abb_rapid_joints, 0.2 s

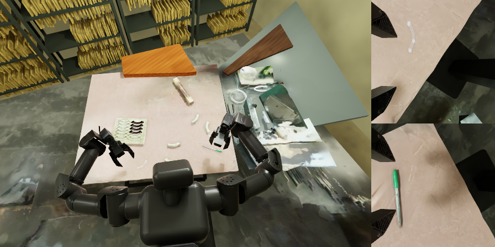R joints -43 -59 39 -97 7 -34 104, 375 -291 98, -15 9 -98, 48 88 1, 77. L joints -33 65 -34 -98 4 -30 -104, 320 301 89, -32 -24 -92, -58 82 -1, 79. Camera -128 -48 1300, 50 -3 -87, -8 -100 -1
T_ROB_R: MoveAbsJ [-42.9,-58.5,39.5,-97.3,7.4,-33.8,103.6], vmax, fine, tool0;
T_ROB_R: g_MoveTo 76.8;
T_ROB_L: MoveAbsJ [-33.1,64.6,-34.3,-98.3,4.3,-30.4,-103.6], vmax, fine, tool0;
T_ROB_L: g_MoveTo 78.7;

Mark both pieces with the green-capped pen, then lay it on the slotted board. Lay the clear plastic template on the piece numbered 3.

T_ROB_R: MoveAbsJ [-47.6,-56.7,44.3,-95.4,9.6,-51.3,103.7], vmax, fine, tool0;
T_ROB_R: g_MoveTo 70.2;
T_ROB_L: MoveAbsJ [-45.8,63.5,-49.4,-99.6,2.4,-41.1,-103.7], vmax, fine, tool0;
T_ROB_L: g_MoveTo 72.5;
